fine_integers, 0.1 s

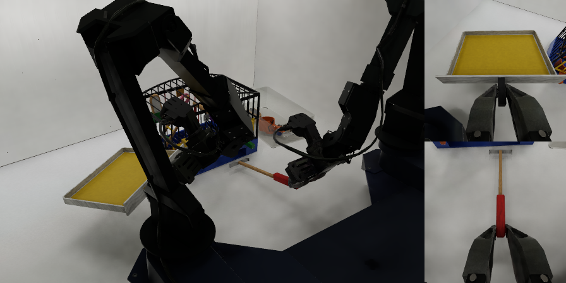R 96 -67 83, 57 1 -82, 1 -100 -1, 15. L 169 222 169, 62 39 -68, 54 -84 0, 12. Camera -485 553 668, 72 -48 -50, -56 -83 0
9551,-6697,8329,-29870,-175,-9339,1529,16892,22231,16916,-25855,-7522,-11307,1184

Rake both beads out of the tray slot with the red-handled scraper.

10134,-5572,8323,-29687,-598,-9362,0,16886,22249,16916,-25860,-7556,-11300,0
